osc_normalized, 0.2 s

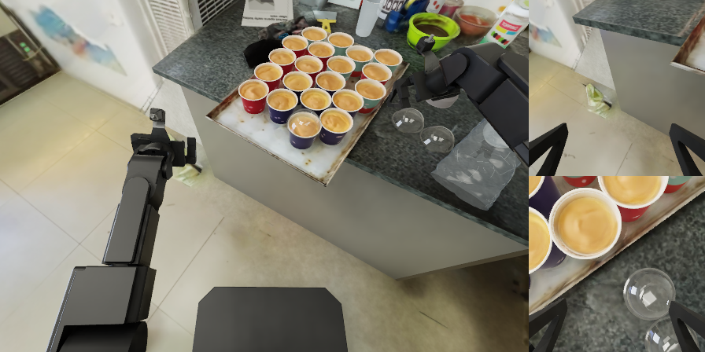R 699 -346 103, 41 12 -90, 29 -96 0, 99. L 611 276 35, 85 9 -52, 2 -99 -14, 99. Base. Camera 219 25 535, 49 0 -87, 1 -100 0

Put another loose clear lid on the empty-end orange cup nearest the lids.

[0.051, -0.223, -0.116, 0.016, -0.004, -0.072, -1.00, 0.000, 0.000, 0.000, 0.000, 0.000, 0.000, -0.99, 0.000, 0.000, 0.000]
